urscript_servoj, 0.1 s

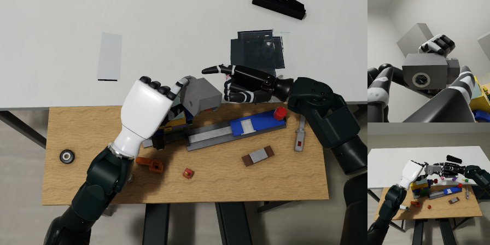R joints -57 -34 40 27 61 22 36, 488 -24 267, -35 87 34, 70 49 -52, 91, tips 13 41 188, 32 147 186, 7 87 132, -14 98 127, -34 112 121. L joints -35 17 -19 -27 67 7 -21, 477 44 259, 56 -71 -43, 54 -7 84, 53, tips 9 92 189, -1 147 196, 15 94 146, 37 102 140, 57 114 131. Camera 180 39 1017, 29 0 -96, 1 -100 0
servoj([-0.9992, -0.5921, 0.6926, 0.4782, 1.0677, 0.3875, 0.6368]) # right
rq_move(18) # right
set_thumb([0.013, 0.041, 0.188]) # right
set_index([0.032, 0.147, 0.186]) # right
set_middle([0.007, 0.087, 0.132]) # right
set_ring([-0.014, 0.098, 0.127]) # right
set_little([-0.034, 0.112, 0.121]) # right
servoj([-0.6140, 0.3002, -0.3390, -0.4731, 1.1742, 0.1152, -0.3580]) # left
rq_move(119) # left
set_thumb([0.009, 0.092, 0.189]) # left
set_index([-0.001, 0.147, 0.196]) # left
set_middle([0.015, 0.094, 0.146]) # left
set_ring([0.037, 0.102, 0.140]) # left
set_little([0.057, 0.114, 0.131]) # left

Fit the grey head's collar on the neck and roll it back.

servoj([-1.0172, -0.6057, 0.7644, 0.4545, 1.1324, 0.3560, 0.5935]) # right
rq_move(4) # right
rq_move(246) # left
